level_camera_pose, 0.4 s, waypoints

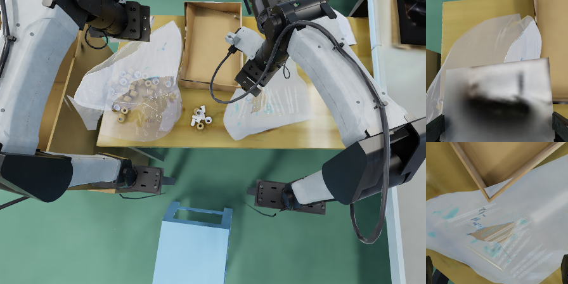R 116 551 290, -7 99 13, 62 -6 78, 98. L -192 465 360, 2 89 45, 100 2 -8, 78. Camera 715, 0 98 19, 100 0 0
R529638322493599513562494578098 L452616340502589545600502492078

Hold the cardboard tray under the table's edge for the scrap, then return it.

R506653328499600503522498598098 L452614337505590544599501488037
